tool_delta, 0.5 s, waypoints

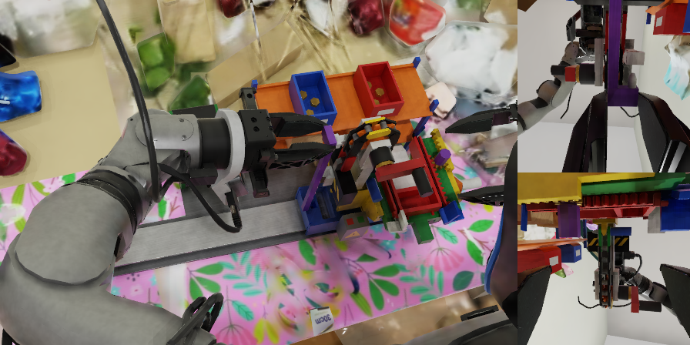R 289 577 317, -93 36 -3, 3 0 -100, 80. L 113 511 299, 95 20 22, -23 1 97, 21. Camera 715, 9 89 45, 100 -10 0

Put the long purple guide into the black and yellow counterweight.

R500500500500500500501 L494505501499499501488
